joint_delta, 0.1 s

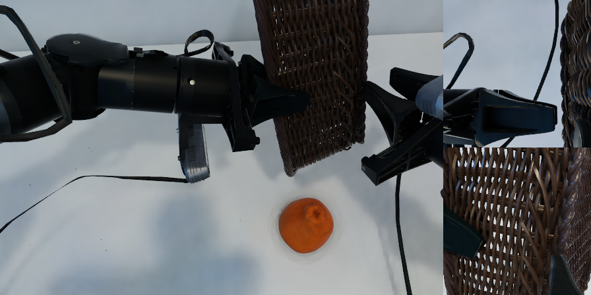R joints 47 43 -29 -73 21 71, 243 -153 310, 86 43 -27, 47 -87 11, 25. L joints -35 91 -61 -89 48 -85, 251 -64 291, 7 -96 -27, 96 13 -24, 13. Camera 3 4 611, 51 3 -86, -1 -100 -4

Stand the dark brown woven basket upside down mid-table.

R495534487426492580501 L500500500500500500487
